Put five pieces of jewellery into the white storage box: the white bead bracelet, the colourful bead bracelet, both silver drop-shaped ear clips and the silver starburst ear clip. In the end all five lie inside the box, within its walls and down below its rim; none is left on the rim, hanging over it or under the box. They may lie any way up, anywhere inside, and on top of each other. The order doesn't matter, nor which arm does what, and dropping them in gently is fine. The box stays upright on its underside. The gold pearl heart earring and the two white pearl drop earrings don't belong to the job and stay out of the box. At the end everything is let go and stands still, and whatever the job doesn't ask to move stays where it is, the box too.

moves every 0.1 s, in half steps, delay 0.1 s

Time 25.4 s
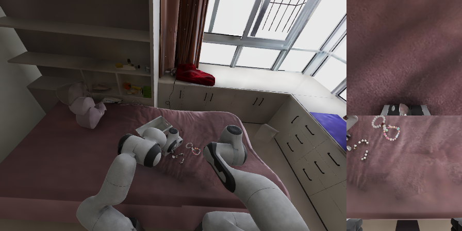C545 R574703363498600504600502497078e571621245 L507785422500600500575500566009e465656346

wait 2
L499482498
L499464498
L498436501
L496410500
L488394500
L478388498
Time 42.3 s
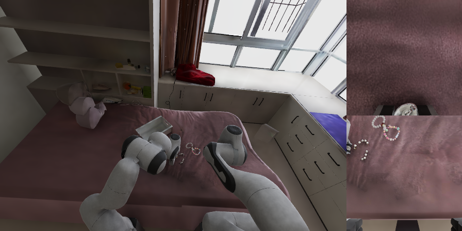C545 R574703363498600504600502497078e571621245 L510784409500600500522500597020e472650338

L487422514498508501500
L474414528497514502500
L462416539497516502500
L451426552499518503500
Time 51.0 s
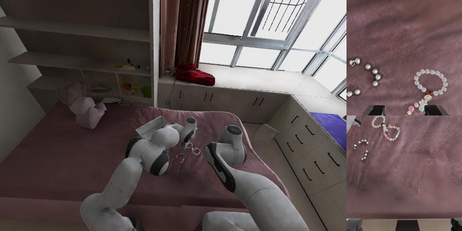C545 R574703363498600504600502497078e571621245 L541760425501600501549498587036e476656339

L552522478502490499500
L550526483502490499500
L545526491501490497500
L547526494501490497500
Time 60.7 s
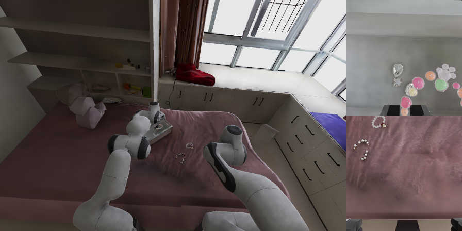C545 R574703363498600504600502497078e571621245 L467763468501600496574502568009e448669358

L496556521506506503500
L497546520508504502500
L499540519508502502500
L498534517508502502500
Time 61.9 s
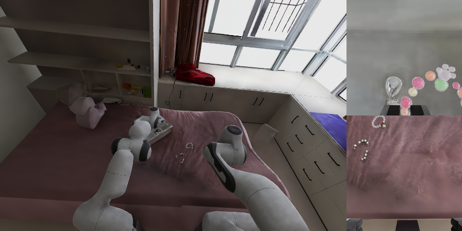C545 R574703363498600504600502497078e571621245 L466777469500600496575502566009e448680361

L500506512508502502520
L501502513508502502515
L501502511508502502500
L501502511505502502500
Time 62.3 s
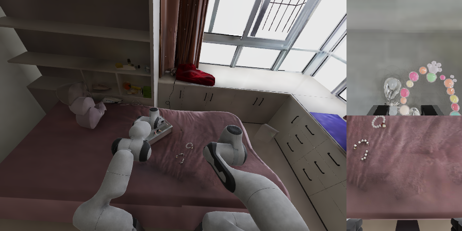C545 R574703363498600504600502497078e571621245 L466778469500600497575501566029e448681362

L499504507
L500504504
L499502503
hold
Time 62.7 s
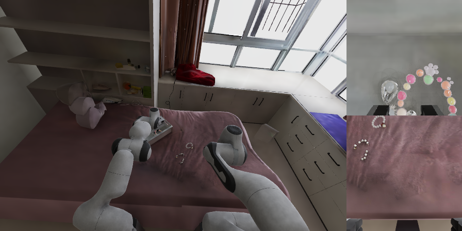C545 R574703363498600504600502497078e571621245 L467778470500600499576501565029e448681362

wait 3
L500476500
L502454499
L507428496
L512406489
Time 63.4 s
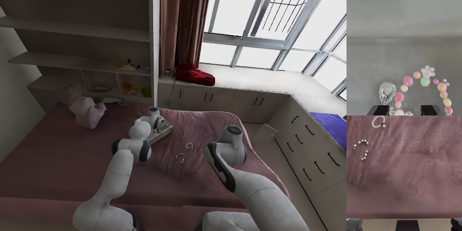C545 R574703363498600504600502497078e571621245 L467776472500600501576499565029e448680361

L526396476497506502500
L537396463495514503500
L554410449495520503500
L564426439493524504500
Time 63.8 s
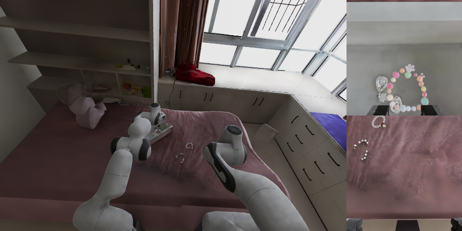C545 R574703363498600504600502497078e571621245 L472762473501600504579497562029e449674360

L572446432493524504500
L574460428493526504500
L576476427494526506500
L575484430494526506500
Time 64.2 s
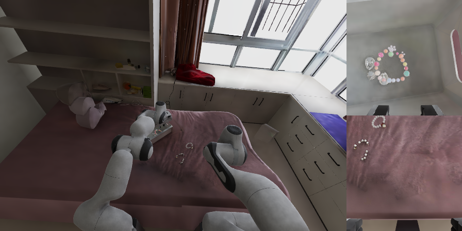C545 R574703363498600504600502497078e571621245 L485756468501600504586497552029e453668357

L576490432496524505500
L577494436497524504500
L576496439499526503500
L574496440499526503500
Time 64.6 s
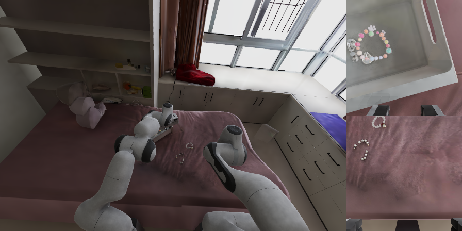C545 R574703363498600504600502497078e571621245 L498757462500600503591498541029e458666354

L573496443499526503500
L573494443500526504500
L574494445502526503500
L574494445502526503500
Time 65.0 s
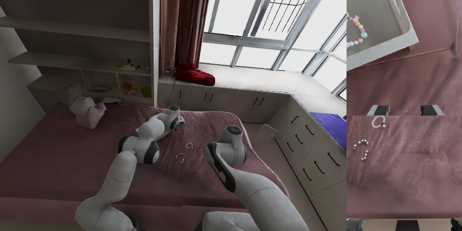C545 R574703363498600504600502497078e571621245 L511757456501600504596498529029e463666352

L574496445501524502500
L574498445499524503500
L574500447500526504500
L576502451502526503500
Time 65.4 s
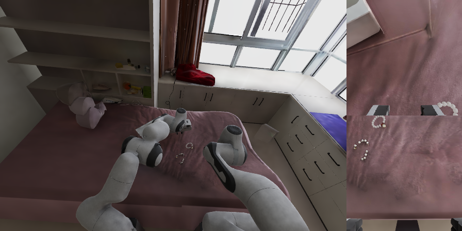C545 R574703363498600504600502497078e571621245 L524757450501600505598498517029e467666350

L577506452502526503500
L578510456502526503500
L580516459502526503500
L581522464502526503500
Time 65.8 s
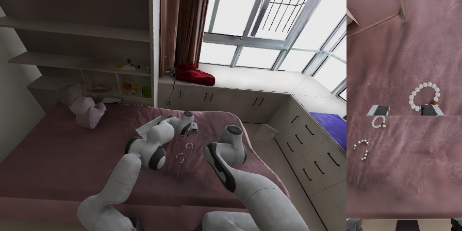C545 R574703363498600504600502497078e571621245 L537758443501600506600499505029e472666348

L558520477501518502500
L551526481501516502500
L542528485501516502500
L542530488501516502500
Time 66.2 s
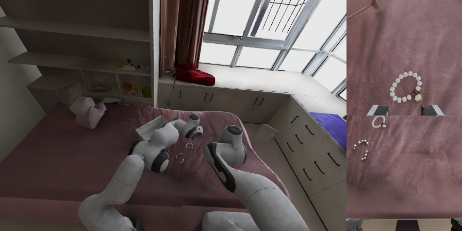C545 R574703363498600504600502497078e571621245 L545761439501600507600499496029e475670347

L534524490501512502500
L526526493501510502500
L518526495501508502500
L514526497501508502500
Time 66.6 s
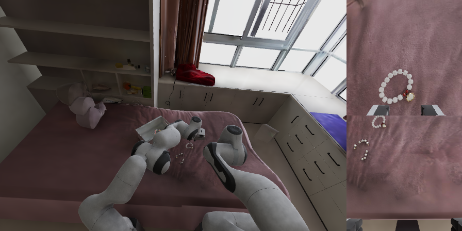C545 R574703363498600504600502497078e571621245 L549764438501600507600499492029e477673347

L511526496501508502500
L511524496501508502500
L513522495501506502500
L513522495501506502500
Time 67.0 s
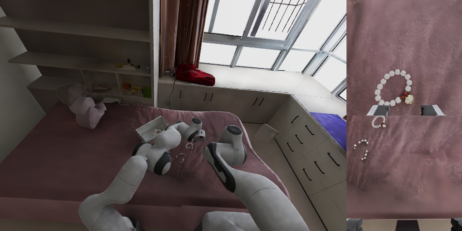C545 R574703363498600504600502497078e571621245 L550768438501600507599500489029e478676348

L513520495501506502500
L511514496
L510508497
L508504498
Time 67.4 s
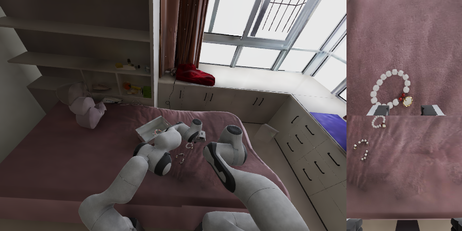C545 R574703363498600504600502497078e571621245 L551770437501600507599500488029e478678348

L506502499
L505502497
L503502496
hold
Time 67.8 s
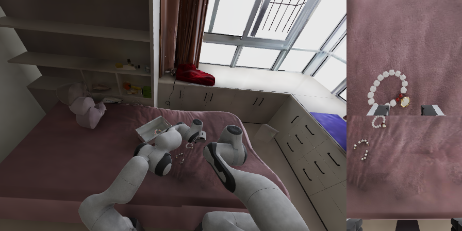C545 R574703363498600504600502497078e571621245 L552770437501600507599500487029e479678347

hold
L497500502
L497500502
hold
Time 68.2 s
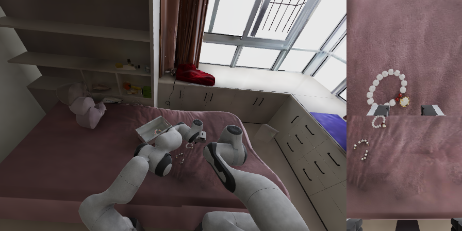C545 R574703363498600504600502497078e571621245 L552770437501600507599500486029e479679347

hold
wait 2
L503518510502496499500
L506536522504494500500
L506536522504494500500
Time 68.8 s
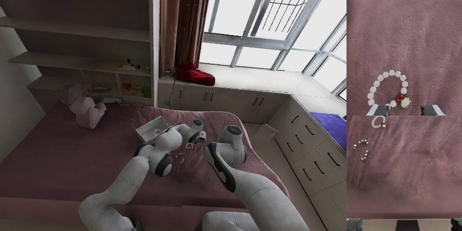C545 R574703363498600504600502497078e571621245 L552771438500600508599501487029e479680347

L506544519503494498500
L508546514503494498500
L507534512503494498500
L506528510503494498500
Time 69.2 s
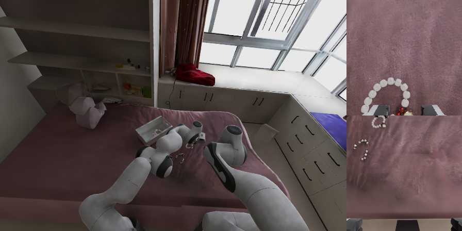C545 R574703363498600504600502497078e571621245 L552778440500600509599501487029e480686348

L506524510503494498500
L506520510503494496500
L505518509503494496500
L504516507501494497500
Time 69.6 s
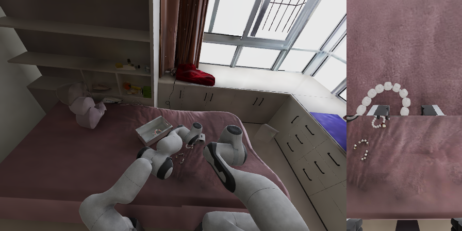C545 R574703363498600504600502497078e571621245 L552781440500600509599501487029e481690348

L503514505
L503514505
L502512503
L501512502
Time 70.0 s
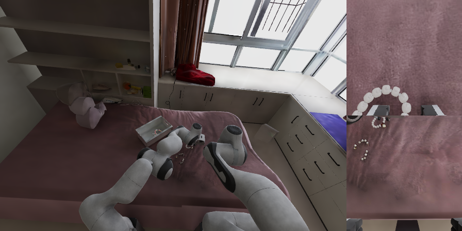C545 R574703363498600504600502497078e571621245 L552783441500600509599501487029e481693348

L500510500
L500508500
L500504500
hold
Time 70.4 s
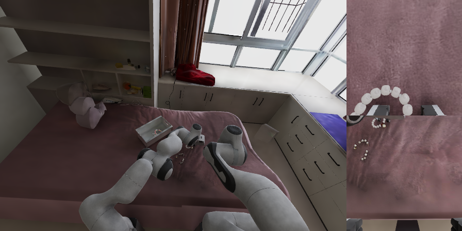C545 R574703363498600504600502497078e571621245 L552785440500600509599502487029e481693348

hold
L500502500503496496495
L500502500503496496495
L499502498502496499495
L496502497500496500495
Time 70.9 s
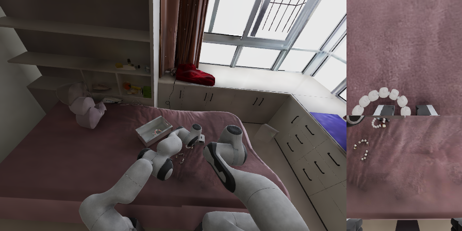C545 R574703363498600504600502497078e571621245 L552785441501599510599500488020e481694348

L496500497500496500495
L496498497500498500495
L498498497500498500495
L498498497498500501495
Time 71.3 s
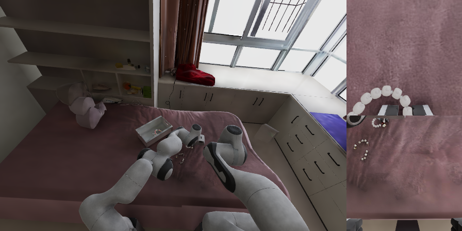C545 R574703363498600504600502497078e571621245 L552785441501599511599500489012e481694348

L496496497498500501495
L495496496498500501508
L495496496
L498496497
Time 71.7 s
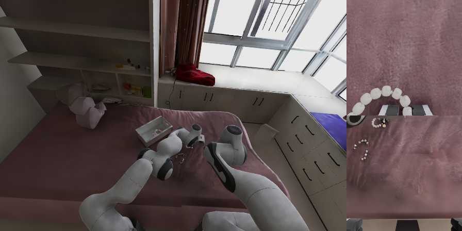C545 R574703363498600504600502497078e571621245 L552785441501599510599500489012e481693348

hold
hold
hold
hold
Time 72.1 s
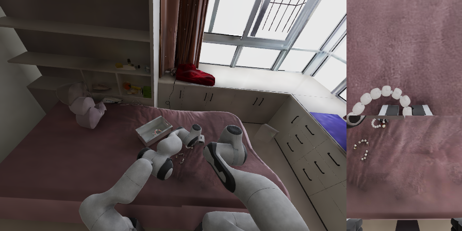C545 R574703363498600504600502497078e571621245 L552785440501599510599500489012e481692348

L499480503
L498462501
L482440505498496501500
L467424507497490499500
L443424509496484500500
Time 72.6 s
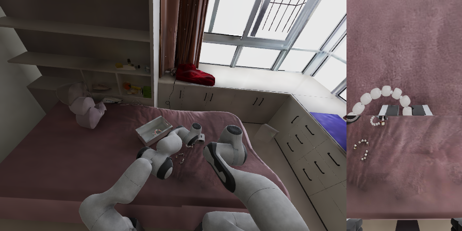C545 R574703363498600504600502497078e571621245 L551779442501599511600500491012e479687349

L425428510494480501500
L414440510494478501500
L410450507493478499500
L412458506492478498500
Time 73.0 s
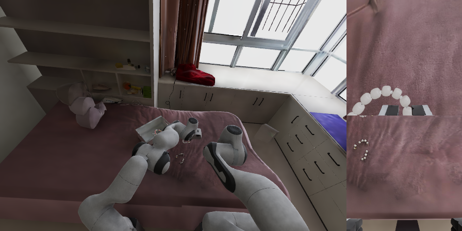C545 R574703363498600504600502497078e571621245 L539769446499599510600501501012e475676349

L412464506494478497500
L415466509494478497500
L416468510495478496500
L417468512497478495500
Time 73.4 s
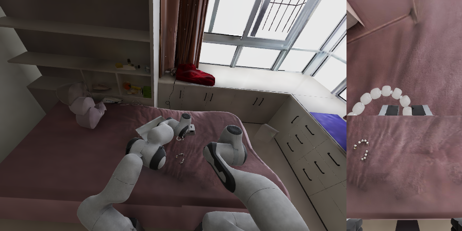C545 R574703363498600504600502497078e571621245 L525763448498600507599501512012e469668350

L418468514497478495500
L418468514497478495500
L421468515497478495500
L422468516497478495500
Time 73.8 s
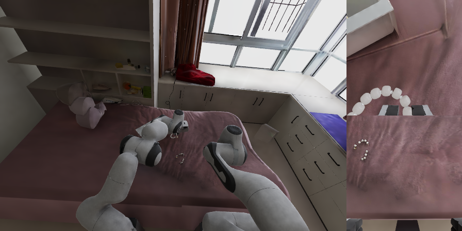C545 R574703363498600504600502497078e571621245 L511759452498600506597501524012e464662350

L422468516498478497500
L422466516498478497500
L424466515495478496500
L424466515495478496500
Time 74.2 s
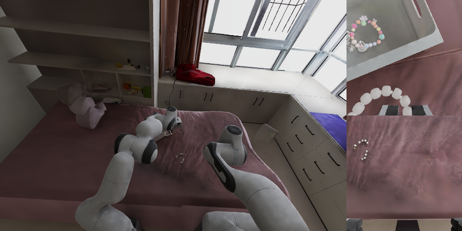C545 R574703363498600504600502497078e571621245 L497754455498600506594500535012e458657350

L424466515495478496500
L422468516494478497500
L424470515494478497500
L422480516494478497500
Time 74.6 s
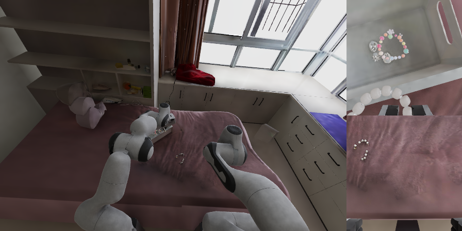C545 R574703363498600504600502497078e571621245 L484750459498600505589500545012e453654350

L422490516493478495500
L426512516493478495500
L432532518493480495500
L445556517494480497500
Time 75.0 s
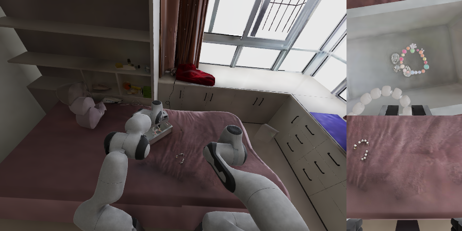C545 R574703363498600504600502497078e571621245 L470749461498600502583500555012e449654351

L460578518495480496500
L478596517495480496500
L493602520498484497500
L505584525501488497500
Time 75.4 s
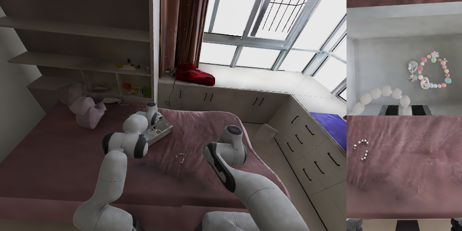C545 R574703363498600504600502497078e571621245 L462759460498600498577503564012e447657353

L509574529503494496500
L513560532504498495500
L512552534504500495500
L511548533505500497500
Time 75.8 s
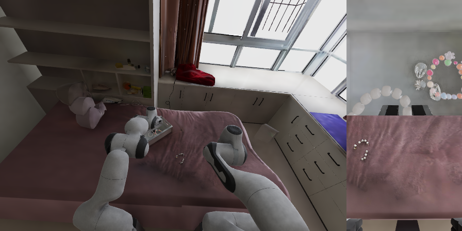C545 R574703363498600504600502497078e571621245 L461767460498600497575503566012e447662356

L513538532505500497500
L513534532504500495500
L515532531
L515532531504500495500
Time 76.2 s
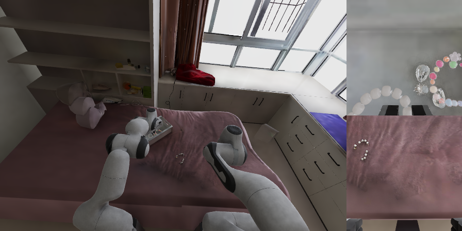C545 R574703363498600504600502497078e571621245 L461771460498600497575503566012e447664357

L514536529505500497500
L514538529505500497500
L514534529
L514528529504502495518
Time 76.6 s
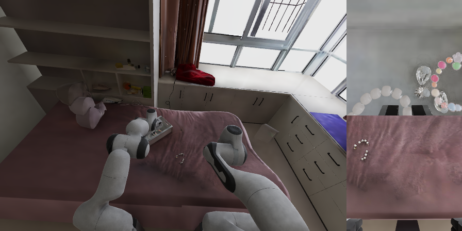C545 R574703363498600504600502497078e571621245 L461774460498600498575503566012e447666357

L514522529504502495518
L514516529504502495513
L514516529504502495500
L515516526
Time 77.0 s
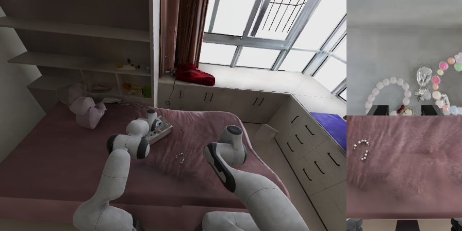C545 R574703363498600504600502497078e571621245 L461774461498600498575503566029e447667358

L514514524
L511508524
L510498522
L507490517
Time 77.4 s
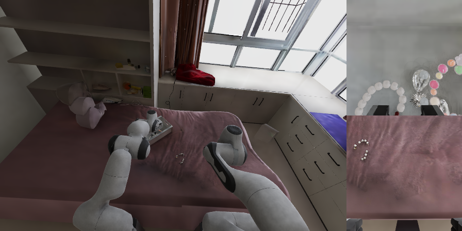C545 R574703363498600504600502497078e571621245 L462778463499600499575502567029e448670359

L505488509
L501490502
L500494496
L498498492
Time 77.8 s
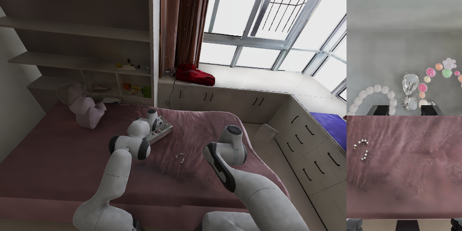C545 R574703363498600504600502497078e571621245 L463776465500600500576500566029e448671359

L498498492
L498498492
L498498492
L498498492
L498498492
L498498492
L499498494
L499496494
L500494496
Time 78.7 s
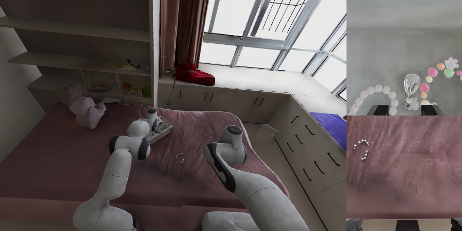C545 R574703363498600504600502497078e571621245 L463777464500600500575500566029e448671359

L500494496
L500494496
L501496497
hold
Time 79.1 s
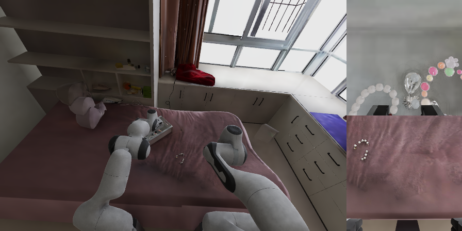C545 R574703363498600504600502497078e571621245 L463776464500600500575500566029e448671359

hold
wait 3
L498476501
L498454501
L498414501
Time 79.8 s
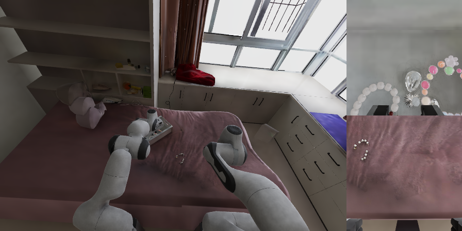C545 R574703363498600504600502497078e571621245 L463775464500600499575500566029e447669358

L500384500
L497364490501500502540
L495356482499500503540
L488364458499500503536
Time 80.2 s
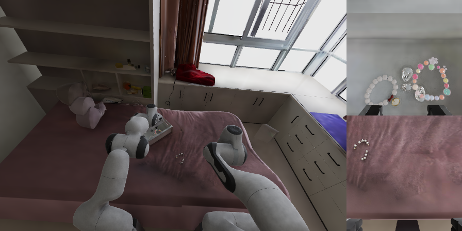C545 R574703363498600504600502497078e571621245 L463757465501600500575499566063e447660355

L485374440499500503515
L480394424500500504506
L480410415
L484442431499500507500
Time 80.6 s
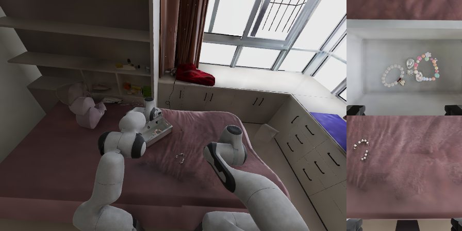C545 R574703363498600504600502497078e571621245 L462739457503600499575498566074e445647347

L487470452499500507500
L488492475501500506500
L490504490501500506500
L491508500502500508500
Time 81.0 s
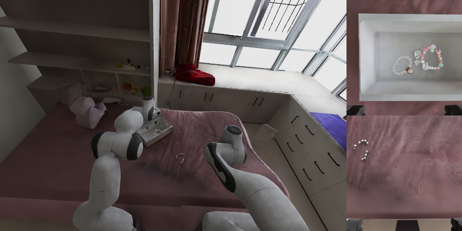C545 R574703363498600504600502497078e571621245 L462734451503600498575499566074e444640341

L491506505504500507500
L493504508504500507500
L496502509505500504500
L499502510
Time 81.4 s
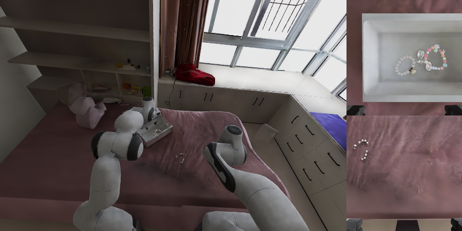C545 R574703363498600504600502497078e571621245 L461735451501600498576501565074e445640341

L499502507
L500502504
L499504503
hold
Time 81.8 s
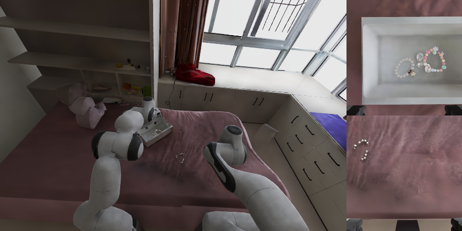C545 R574703363498600504600502497078e571621245 L460735451500600500576500565074e445640341

hold
hold
hold
hold
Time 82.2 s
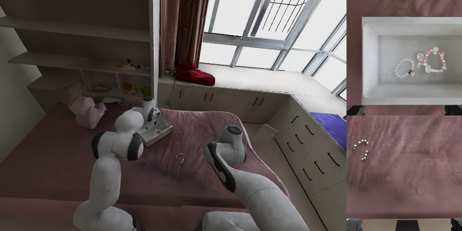C545 R574703363498600504600502497078e571621245 L460735451500600500575500566074e445640341

hold
hold
hold
hold
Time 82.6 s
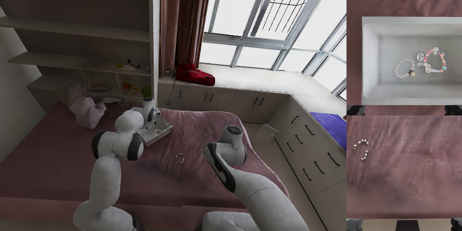C545 R574703363498600504600502497078e571621245 L460735451500600500575500566074e445640341

hold
hold
hold
hold
